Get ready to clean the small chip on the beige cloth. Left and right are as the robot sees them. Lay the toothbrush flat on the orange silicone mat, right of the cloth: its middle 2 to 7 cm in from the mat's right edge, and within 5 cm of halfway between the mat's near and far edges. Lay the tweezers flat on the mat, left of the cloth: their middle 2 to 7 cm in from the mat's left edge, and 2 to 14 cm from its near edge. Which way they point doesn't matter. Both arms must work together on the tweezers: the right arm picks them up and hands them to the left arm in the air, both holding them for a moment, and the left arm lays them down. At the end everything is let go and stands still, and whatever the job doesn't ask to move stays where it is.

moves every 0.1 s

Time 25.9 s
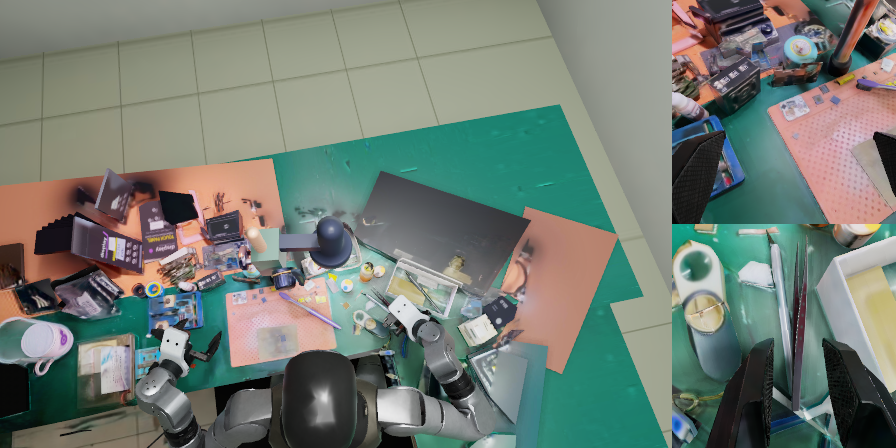C572 R540771275462581545570493571026e574736217 L427747263530557577594493468082e431744199

R508497505502503498500
R508498505501503498500
R508498505501503498500
R507497504502502499500
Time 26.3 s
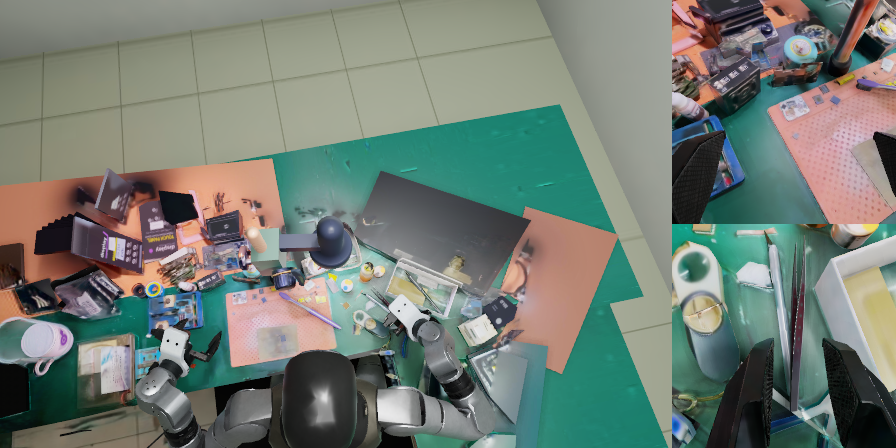C572 R540771275463581545570492571026e574736218 L427747263530557577594493468082e431744199

R507498504
R507497504
R507497505502502498500
R508497505501503498500
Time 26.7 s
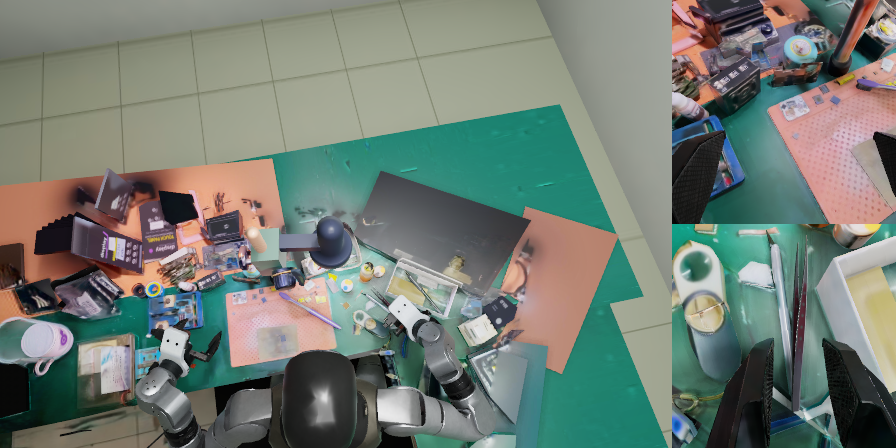C572 R540771275463581545570493571026e574736217 L427747263530557577594493468082e431744199

R508497505501503498500
R507498504501502499500
R507498504
R507497505502502499500
